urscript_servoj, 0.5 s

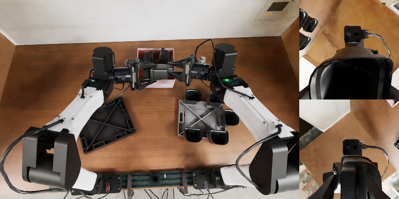R joints 5 93 63 2 -61 99, 401 -65 266, 34 91 -24, -60 1 -80, 32. L joints -13 100 66 7 66 -101, 384 1 262, 14 -97 -18, 61 -6 79, 61. Camera 66 22 794, 37 -1 -93, -4 -100 -1
servoj([0.0956, 1.6254, 1.1024, 0.0369, -1.0613, 1.7357]) # right
rq_move(169) # right
servoj([-0.2236, 1.7491, 1.1578, 0.1204, 1.1579, -1.7624]) # left
rq_move(92) # left

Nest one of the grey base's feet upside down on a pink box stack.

servoj([0.0961, 1.6242, 1.1004, 0.0349, -1.0597, 1.7362]) # right
rq_move(255) # right
servoj([-0.2240, 1.7463, 1.1566, 0.1226, 1.1581, -1.7629]) # left
rq_move(110) # left
